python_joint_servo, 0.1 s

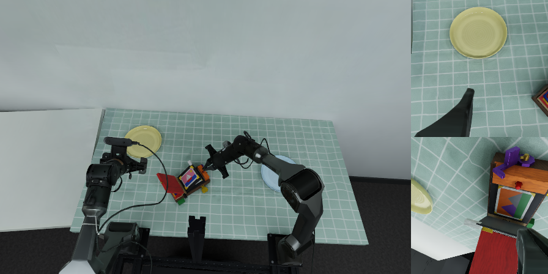R joints 35 106 -71 44 50 53, 269 27 122, -9 58 -81, -77 -56 -31, 0. L joints 2 47 -48 -2 59 4, 221 299 254, 59 1 -81, -6 -100 -5, 97. Camera -141 30 1025, 53 1 -85, 6 -100 3
right.servo_j([0.603, 1.852, -1.238, 0.765, 0.869, 0.922])
right.gripper.move(0.000)
left.servo_j([0.037, 0.822, -0.840, -0.027, 1.026, 0.064])
left.gripper.move(0.097)

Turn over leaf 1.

right.servo_j([0.615, 1.842, -1.224, 0.751, 0.840, 0.935])
left.servo_j([0.041, 0.809, -0.839, 0.010, 1.021, 0.014])
